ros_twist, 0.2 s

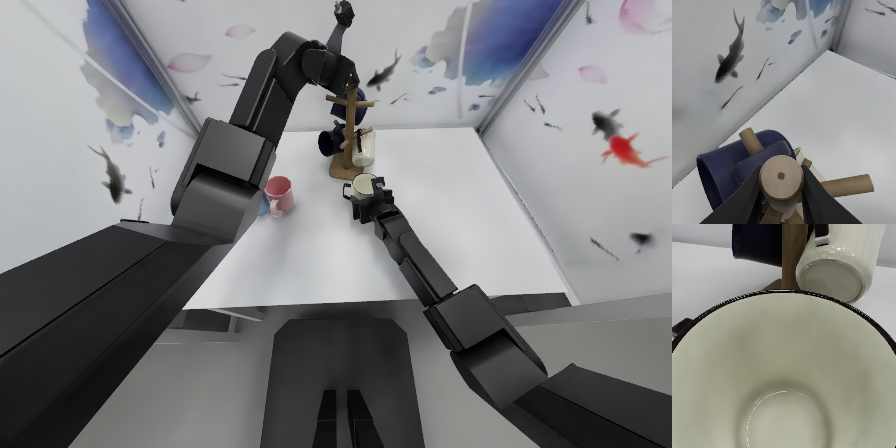R 609 -68 52, 89 31 -34, 33 -94 0, 77. L 772 -20 299, 58 -65 -50, -75 -67 0, 24. Base. Camera 217 23 553, 50 0 -87, -1 -100 0

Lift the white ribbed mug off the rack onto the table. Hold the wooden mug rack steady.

right_twist: {linear: {x: 0.000, y: 0.003, z: -0.023}, angular: {x: 0.00, y: 0.00, z: 0.00}}
right_gripper: {position: 0.036}
left_twist: {linear: {x: 0.000, y: 0.000, z: 0.000}, angular: {x: 0.00, y: 0.00, z: 0.00}}
left_gripper: {position: 0.000}
cmd_vel: {linear: {x: 0.000, y: 0.000}, angular: {z: 0.00}}
